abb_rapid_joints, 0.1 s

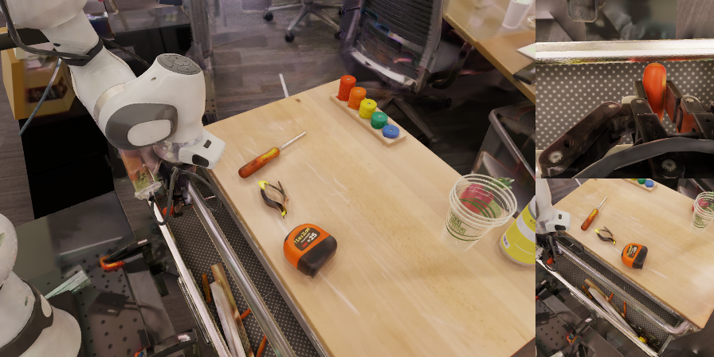R joints 47 13 -14 -155 26 157 7, 295 187 -64, -20 1 -98, -1 100 1, 22. Camera 234 -357 595, 31 59 -74, 89 -46 0
MoveAbsJ [47.0,12.8,-13.8,-155.0,25.6,157.0,7.3], vmax, fine, tool0;
g_MoveTo 21.6;

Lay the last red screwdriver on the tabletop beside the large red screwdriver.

MoveAbsJ [44.0,12.5,-14.6,-150.9,25.6,147.0,3.8], vmax, fine, tool0;
g_MoveTo 0.0;
